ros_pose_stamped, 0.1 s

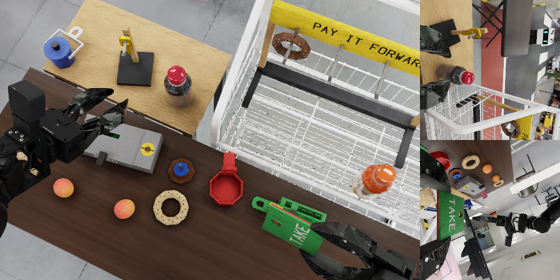R 309 -25 243, 10 99 -12, 40 8 91, 72. L 420 380 186, 85 -24 -47, -20 -97 13, 35. Camera 190 89 985, 27 12 -96, 40 -92 0
right_pose: {position: {x: 0.3088, y: -0.0247, z: 0.2434}, orientation: {x: -0.187, y: -0.726, z: -0.654, w: 0.101}}
right_gripper: {position: 0.0720}
left_pose: {position: {x: 0.4203, y: 0.3796, z: 0.1864}, orientation: {x: 0.857, y: -0.053, z: 0.502, w: 0.107}}
left_gripper: {position: 0.0354}

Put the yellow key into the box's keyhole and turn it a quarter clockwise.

right_pose: {position: {x: 0.3059, y: -0.0313, z: 0.2405}, orientation: {x: -0.196, y: -0.724, z: -0.654, w: 0.099}}
right_gripper: {position: 0.0583}
left_pose: {position: {x: 0.4734, y: 0.4055, z: 0.1735}, orientation: {x: 0.864, y: 0.039, z: 0.502, w: 0.014}}
left_gripper: {position: 0.0417}
